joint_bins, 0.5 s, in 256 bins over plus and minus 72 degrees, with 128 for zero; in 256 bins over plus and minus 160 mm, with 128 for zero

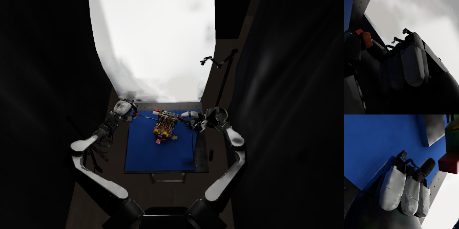R joints -25 -82 116 46 -57 17, 532 -97 79, 59 81 -1, 5 -2 100, 44, tips 46 109 68, 49 40 74, 27 75 4, 40 74 -11, 54 71 -26. L joints 45 -63 90 3 -49 28, 556 199 99, 2 -86 -50, 83 -27 49, 10, tips 31 -92 69, 27 -57 71, 13 -73 13, 26 -76 -3, 41 -77 -14. Camera -139 -24 1206, 53 0 -85, 0 -100 0

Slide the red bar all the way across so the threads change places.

129 127 128 127 128 129 132 128 128 128 128 128 128 128 128 128 128 128 128 128 128 128 130 127 134 132 126 121 0 128 128 128 128 128 128 128 128 128 128 128 128 128 128 128
